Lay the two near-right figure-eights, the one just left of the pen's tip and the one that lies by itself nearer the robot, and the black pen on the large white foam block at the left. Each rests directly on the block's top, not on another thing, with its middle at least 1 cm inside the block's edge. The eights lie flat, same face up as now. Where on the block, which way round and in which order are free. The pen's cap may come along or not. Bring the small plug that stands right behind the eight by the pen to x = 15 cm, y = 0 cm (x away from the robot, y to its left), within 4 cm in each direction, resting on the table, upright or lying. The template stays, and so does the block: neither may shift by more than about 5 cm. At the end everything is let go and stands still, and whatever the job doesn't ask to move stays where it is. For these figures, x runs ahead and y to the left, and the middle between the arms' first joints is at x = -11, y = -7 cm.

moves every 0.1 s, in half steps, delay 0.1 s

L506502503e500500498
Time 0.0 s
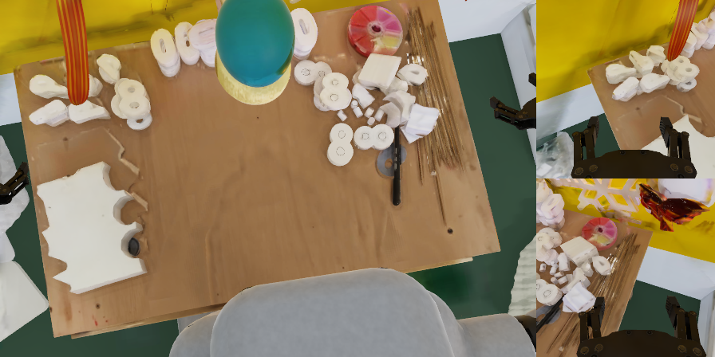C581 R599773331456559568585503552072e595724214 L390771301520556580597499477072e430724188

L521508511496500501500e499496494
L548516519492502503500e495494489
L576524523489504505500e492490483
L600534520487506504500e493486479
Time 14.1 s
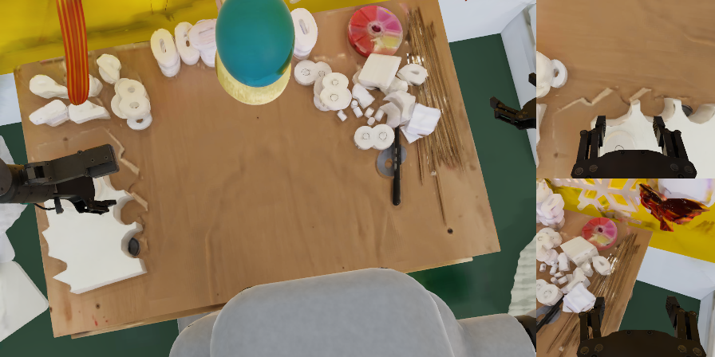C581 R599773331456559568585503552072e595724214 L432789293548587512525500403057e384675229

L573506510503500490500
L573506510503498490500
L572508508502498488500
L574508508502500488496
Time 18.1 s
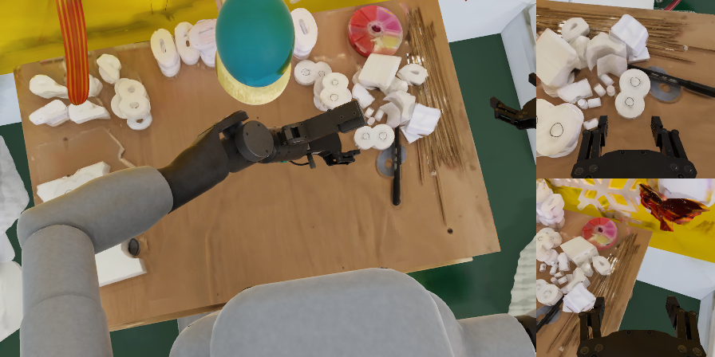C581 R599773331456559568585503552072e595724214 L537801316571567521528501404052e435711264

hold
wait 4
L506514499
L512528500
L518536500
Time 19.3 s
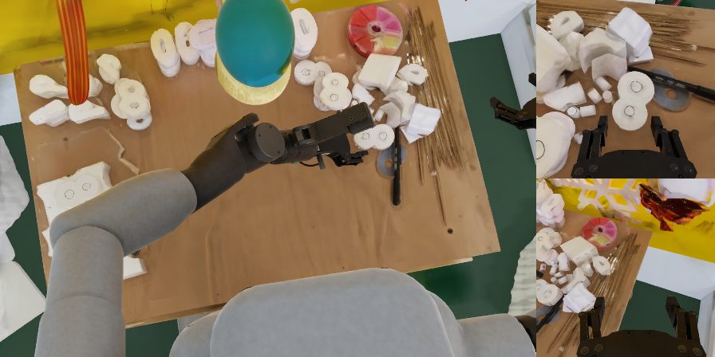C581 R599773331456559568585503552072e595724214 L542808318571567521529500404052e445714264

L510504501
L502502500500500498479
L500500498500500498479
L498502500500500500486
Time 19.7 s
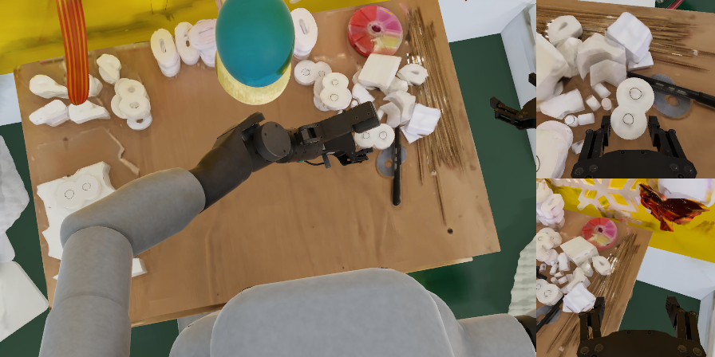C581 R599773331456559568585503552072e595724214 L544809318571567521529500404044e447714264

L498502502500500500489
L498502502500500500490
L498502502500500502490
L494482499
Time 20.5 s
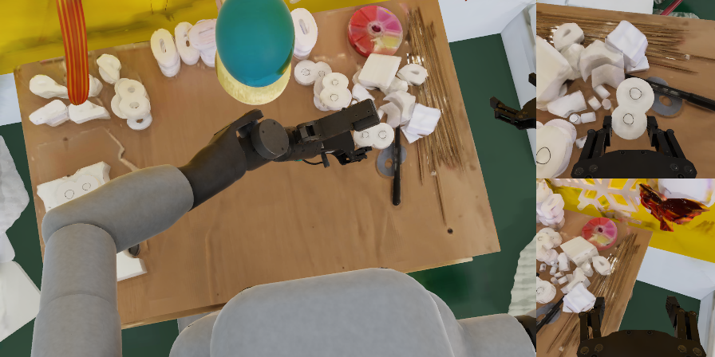C581 R599773331456559568585503552072e595724214 L543802317571567520528499404041e442712265

L495488503
hold
L497500504
hold
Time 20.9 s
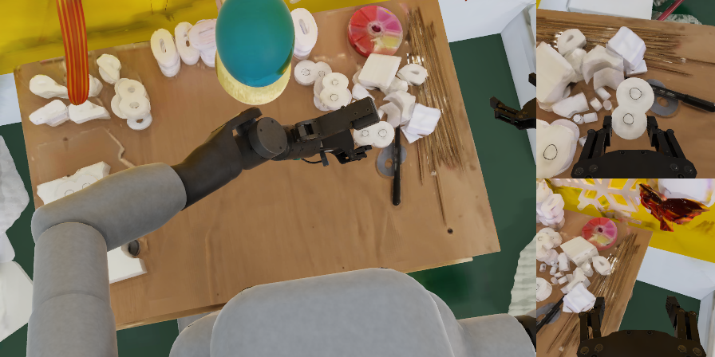C581 R599773331456559568585503552072e595724214 L542800317571567521528499404041e438711265

L498500502
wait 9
L479498493
L460494484
L442494478
L439492473
L435492473
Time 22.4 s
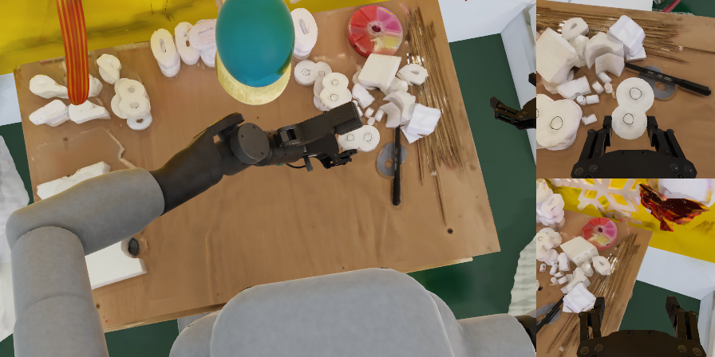C581 R599773331456559568585503552072e595724214 L534799314571567521529499404041e430709263

L435492473
Re511494495 L437490471502500498490
Re513492496 L437492471
L437492471500498500490
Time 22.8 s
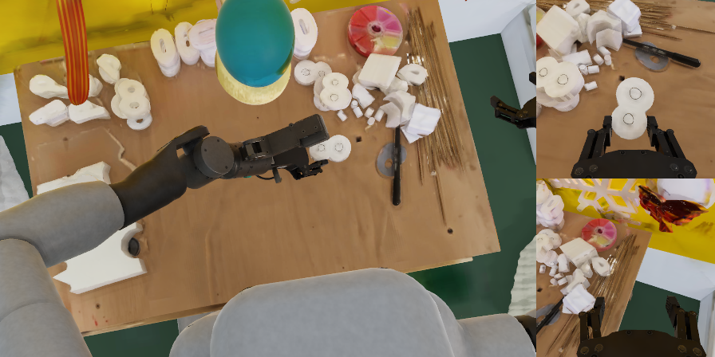C581 R600772331456558569585503552072e596724214 L521797309571567522529500404041e418706259

L435492471500496500490
L437492473500496500490
L435494471500496500490
R489506492500500500496 L438492469500494500490
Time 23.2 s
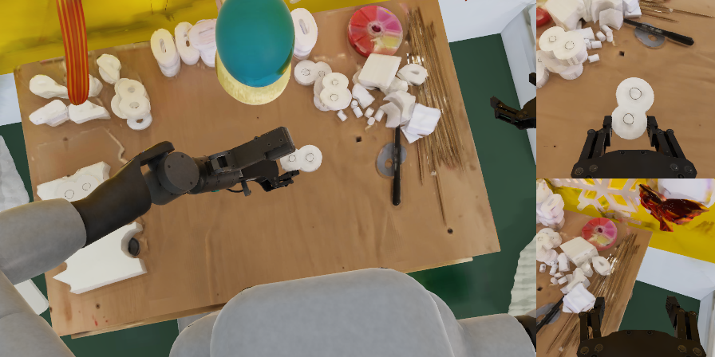C581 R599773331456558568585503552072e596723213 L508795304571567524532500405041e407702252

R480510487 L436494467
R469514479500502500491 L438494467500496500490
R467514477500504500493 L438494469500496500490
R459518472498510500488 L438494469498494500490
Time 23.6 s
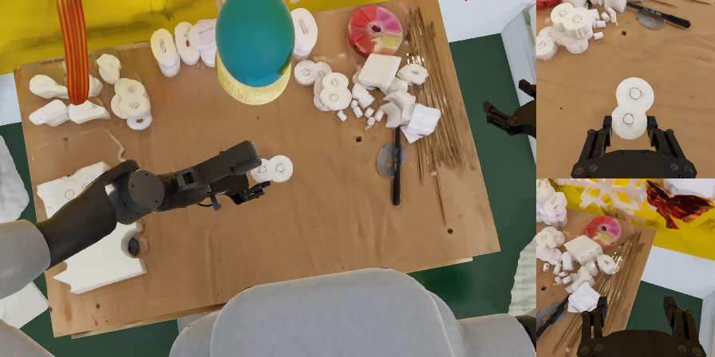C581 R595774328457558569586503551065e592724210 L495793299570567527536500407041e398697245

R456520470496516497491 L436494469
R446522464496522497486 L436494467500496500490
R445522462496526497490 L436494469500494500490
R443524462494528497485 L438496467
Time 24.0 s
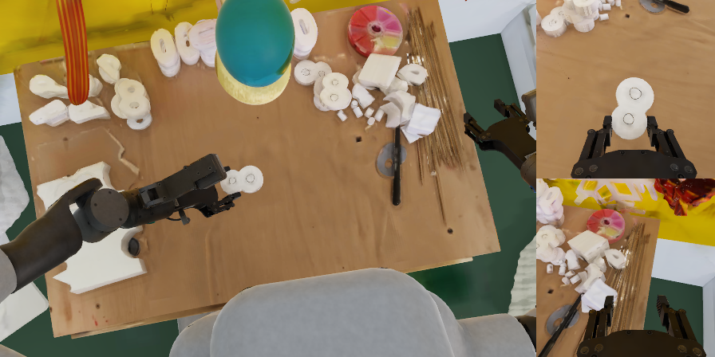C581 R587779322468561573592502538049e581723201 L482791293569567529539500408041e392691237

R443522462494528497489e441474443 L438496469500496500490
R441522461496528499484e451468445 L436494469500494502490
R437526457494528499490 L436494467
R439528461494528499492 L438494465498496500490
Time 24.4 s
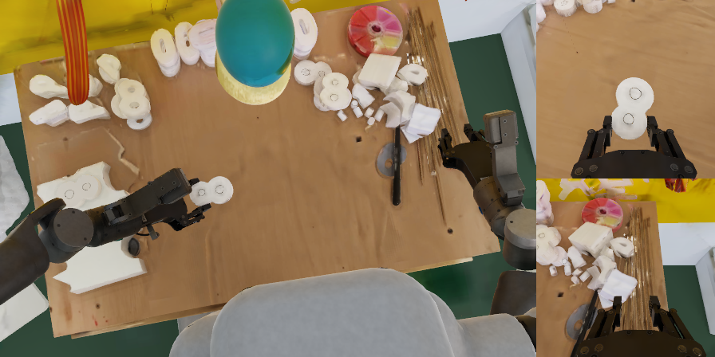C581 R577784314486564576598500518030e568719190 L469790288567567532543500410041e387685229

R442528466496528499500e464474471 L438496465498494500490
R452532469496522501500e499480476 L438498463
R452536469496516501500 L438498463500496500490
R463534477496510499500 L436498465
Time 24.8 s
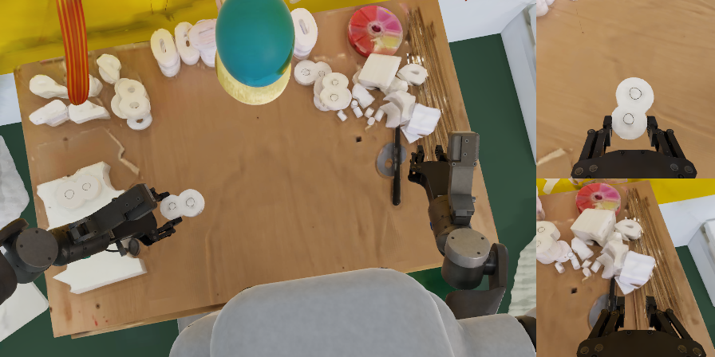C581 R568790308501566575600500499025e560715185 L456788282566567534546500411041e384679221

R465534479498506502500e515498496 L437500461498496500490
R478528485e531500498 L437500463
R480528485 L437500461
R485520492 L437500461
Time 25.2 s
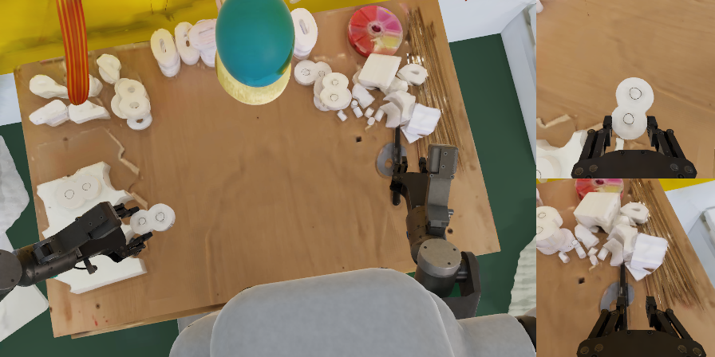C581 R562796304504567574600500494025e562714184 L444787275566566536548500412041e383674215

R489514494e532504502 L437500459500498502490
R492508497e544504504 L437502459
R490508499 L439502457
R490510499 L439502459
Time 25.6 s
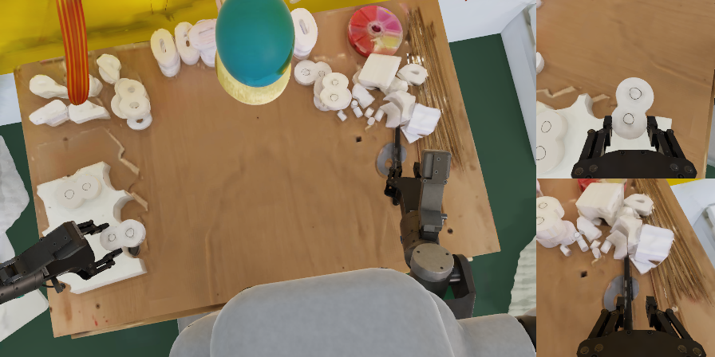C581 R560799303504567574600500494025e568714184 L432787268565566537549500413041e382670211

R494508499e535504509 L437502459
R496506499e547504511 L446524466
R492508499 L457546472
R492504501 L482534481
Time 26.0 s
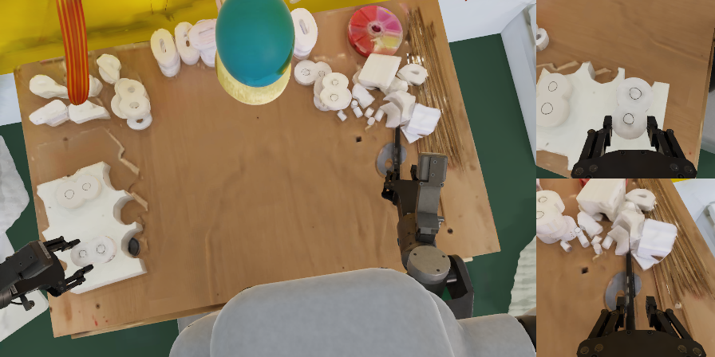C581 R559800302505567574600500494025e573715185 L420789262565567537549501413041e382670210

R496504501e531504510 L495526489
R496506501e539504513 L503524496
R494508501 L505520497
R492508499 L503512496
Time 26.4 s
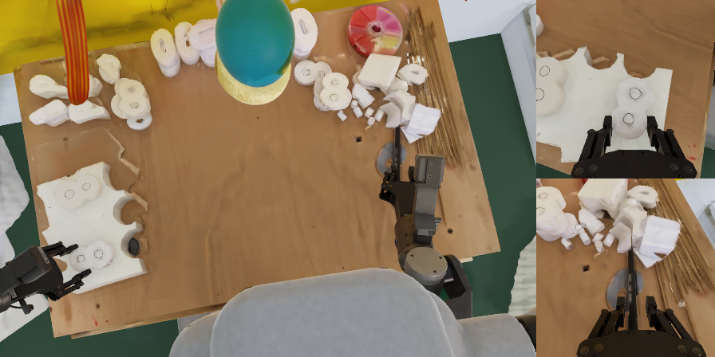C581 R559802302504567574600500494025e578715187 L419794261565567537549500413041e383674213

R496504501 L501506496500500500514
Re511502506 L503504496500500500511
R499498504e511502506 L503502496498502500508
L503502496
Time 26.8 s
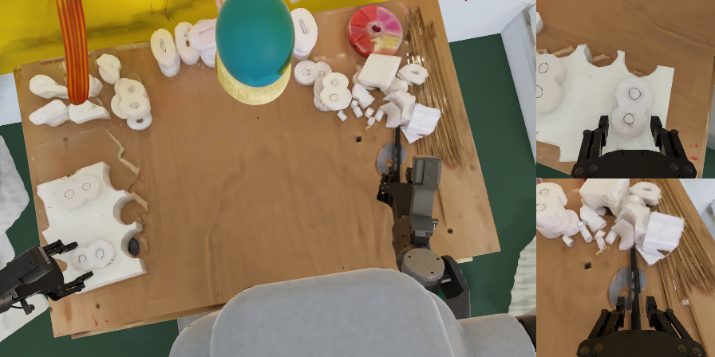C581 R558803301504567574600500494025e579716187 L418795261564567537549500413051e383675213

hold
hold
L502486498
L500474498
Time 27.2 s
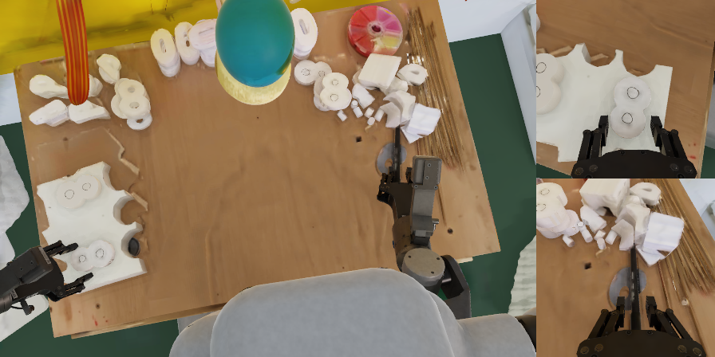C581 R558803301504567574600500494025e580716188 L419795260565567536549500413051e383674213

L498470500
Re521500507 L500484500
Re523500509 L498486500
L496486497
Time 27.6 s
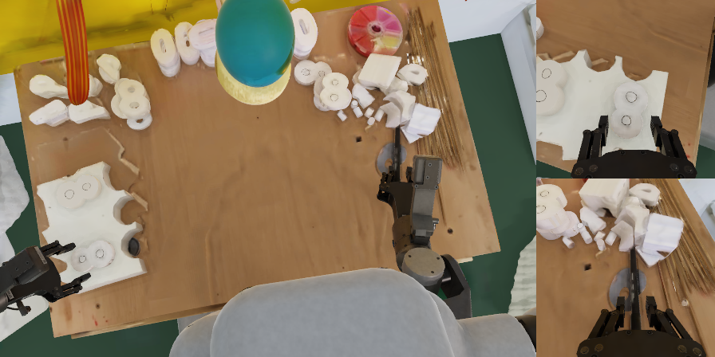C581 R558802302504567574600500494025e581716188 L419791260565567536549500413051e382671211

L496486499
L498488498
L498488498
L498488498
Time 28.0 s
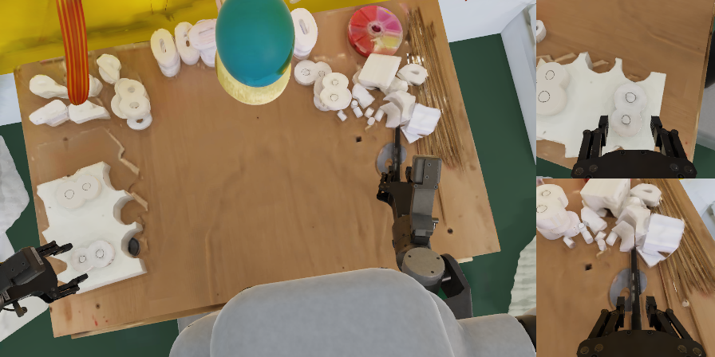C581 R558802302504567574600500494025e582716189 L418788260565567536549500413051e382669210

Re515500506 L498488500
Re515500506 L498492500
hold
hold
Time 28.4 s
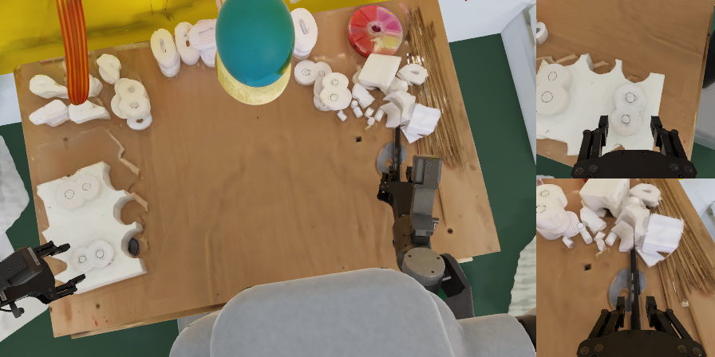C581 R558802302504567574600500494025e584716190 L418787260565567536549500413051e382668208

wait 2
R501510506
R500518512
R500526514
R498528514
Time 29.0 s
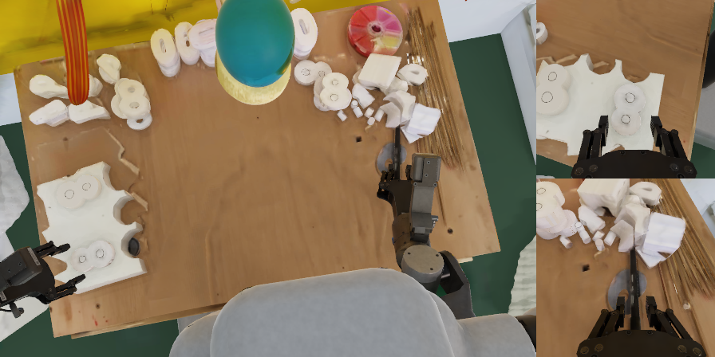C581 R558805303504567574600500494025e584717191 L418787259565567536548500413051e382668208

R499524508
R497518506
R497512504
R498508502
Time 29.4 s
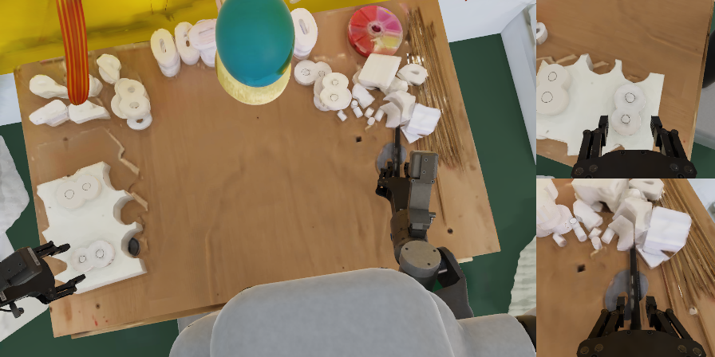C581 R559809305505567574600500494025e583719194 L418787259565567536548500413051e382668208

R498504500500500502474
R498502500498500500475
R498502500498500500487
R498500500500500500490
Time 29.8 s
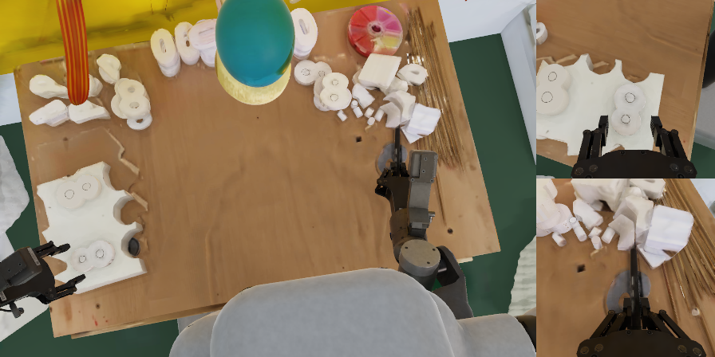C581 R558810305504567574600500494010e583720195 L418787259565567536548500413051e382668208

R498500498500500500490
R498500498500500500490e508500503
R498492486e511492491
R497484475
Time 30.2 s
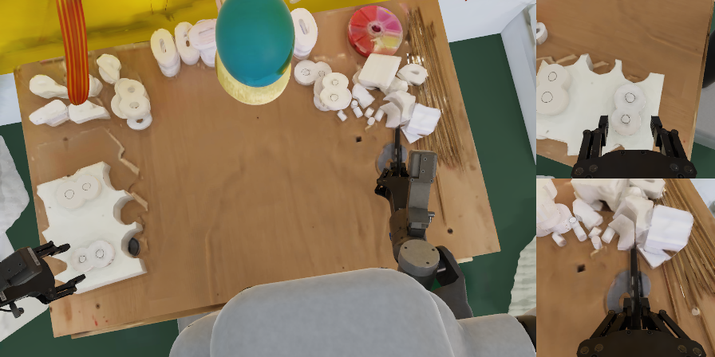C581 R558809305505567574600500494010e583719194 L418787259565567536548500413051e382668208

R496468471
R498456473
R499456482
R500462488
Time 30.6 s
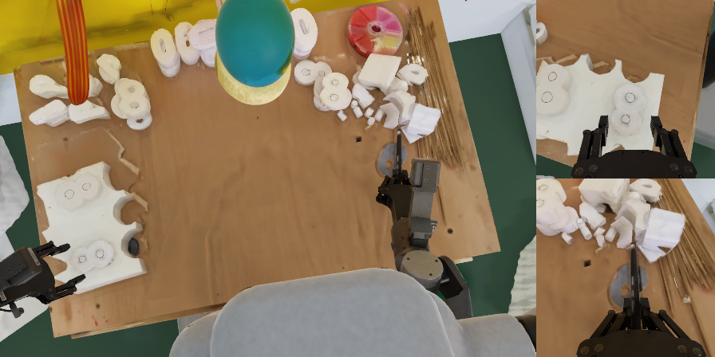C581 R558803300504567574600500494010e585716190 L418787259565567536548500413051e382668208

R501478494
R502492498
R504500499
R504500499
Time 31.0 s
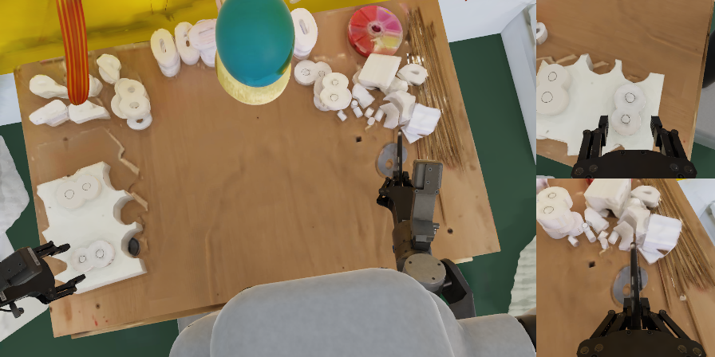C581 R557799299504567574600500494010e586714188 L418787259565567536548500413051e382668208

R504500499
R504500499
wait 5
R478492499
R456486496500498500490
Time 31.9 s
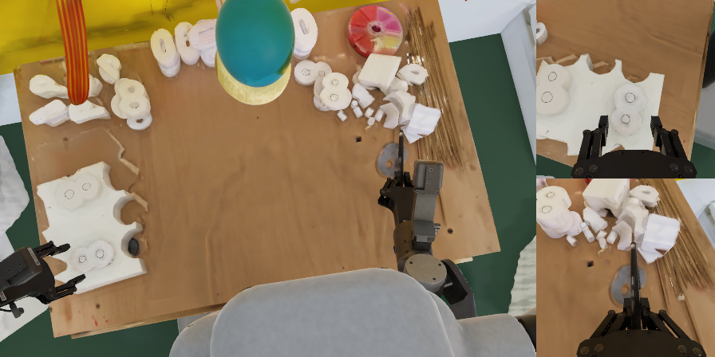C581 R558799299505567574600499494010e586714188 L418787259565567536548500413051e382667208

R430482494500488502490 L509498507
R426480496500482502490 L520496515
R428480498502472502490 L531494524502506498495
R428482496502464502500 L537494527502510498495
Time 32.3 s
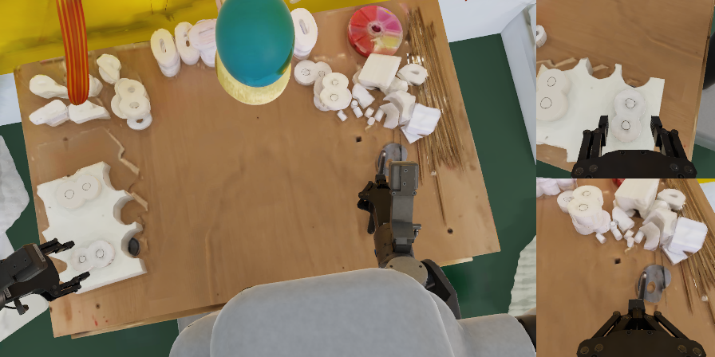C581 R546796298498567574600499504000e586714188 L420786261565567535548500412050e382668209

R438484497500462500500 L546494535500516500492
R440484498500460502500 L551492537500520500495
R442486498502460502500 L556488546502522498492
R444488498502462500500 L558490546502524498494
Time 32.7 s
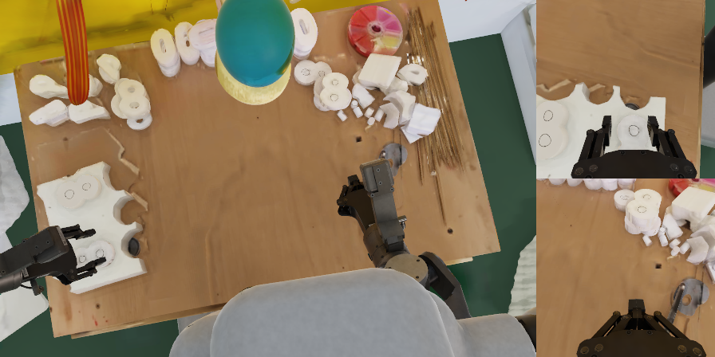C581 R534793297477567570595500531000e594714193 L429785267569568527537499407042e382670212

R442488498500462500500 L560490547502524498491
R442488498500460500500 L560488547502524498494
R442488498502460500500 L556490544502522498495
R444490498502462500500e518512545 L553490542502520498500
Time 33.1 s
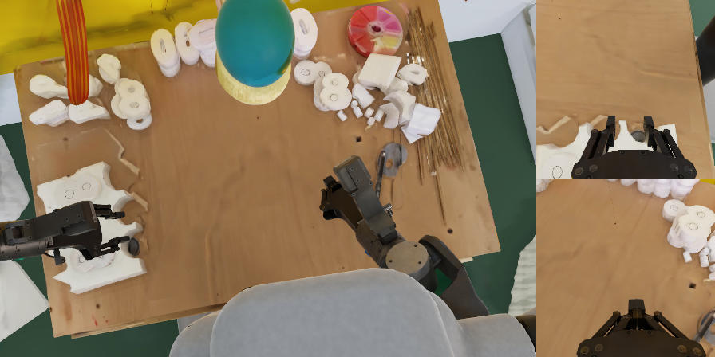C581 R522792295459568561583500556000e600715201 L440783275573567515521499402033e383674218

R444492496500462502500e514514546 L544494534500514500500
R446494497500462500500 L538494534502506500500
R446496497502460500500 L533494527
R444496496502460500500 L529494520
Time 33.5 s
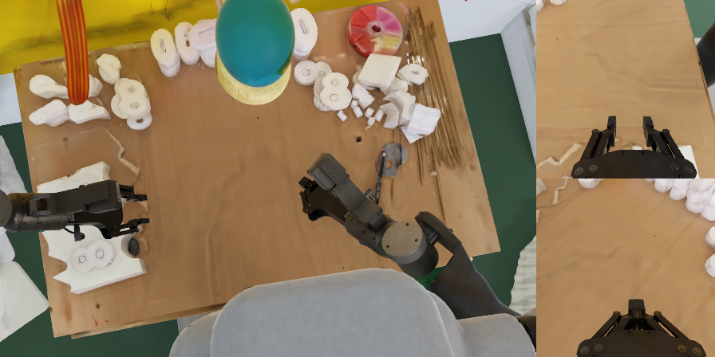C581 R511790294443567547564500577000e604718211 L448782282573567509513500401032e384678224

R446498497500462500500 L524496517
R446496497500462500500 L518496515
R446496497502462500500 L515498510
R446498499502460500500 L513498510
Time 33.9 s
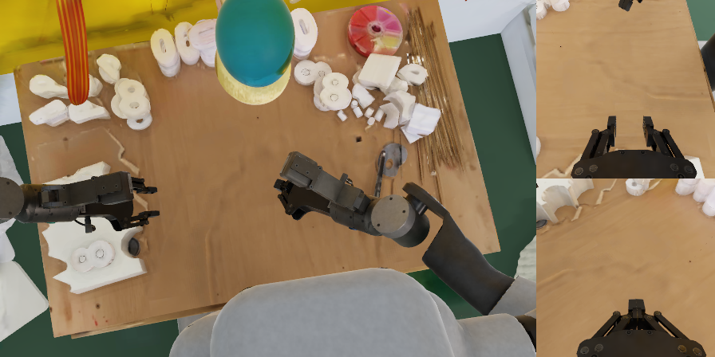C581 R500789293432567530541501591000e604721224 L452782284573567509512500401032e384679226

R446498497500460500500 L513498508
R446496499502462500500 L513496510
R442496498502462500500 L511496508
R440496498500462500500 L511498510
